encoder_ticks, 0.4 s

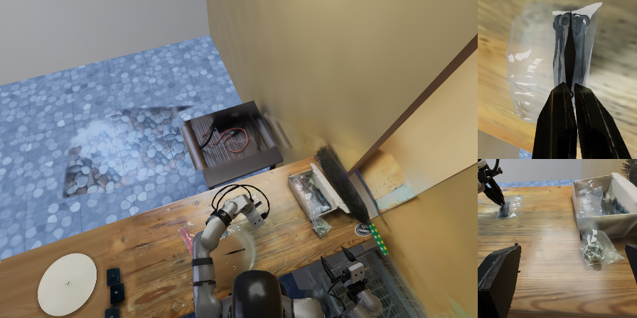R joints 15 -16 -72 -38 24 48 80, 169 -282 128, 89 38 -25, 38 -92 -5, 80. L joints -103 26 -108 41 -17 -19 -50, 363 -6 24, 15 -25 -96, -51 81 -29, 5. Camera 56 47 1041, 48 0 -88, -1 -100 0
2218,1862,1234,1612,2325,2592,2958,80,871,2346,814,2518,1856,1831,1476,5

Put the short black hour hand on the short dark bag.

2218,1862,1234,1612,2325,2592,2958,80,871,2345,814,2520,1856,1829,1476,16
